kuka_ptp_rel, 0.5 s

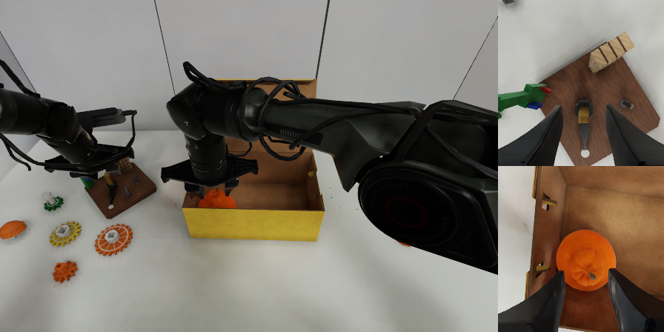R joints 51 131 -113 -12 65 46, 365 57 102, 25 4 -97, 11 -99 -2, 41. L joints 0 112 -71 15 28 -26, 454 317 71, 40 10 -91, 23 -97 0, 41. Camera 15 -16 491, 73 1 -68, -1 -100 -2

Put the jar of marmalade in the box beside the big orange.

R: PTP_REL {A1 -7.45, A2 -18.20, A3 26.32, A4 -2.29, A5 -8.96, A6 -2.22}
R: GRIP(57.4)
L: GRIP(41.8)
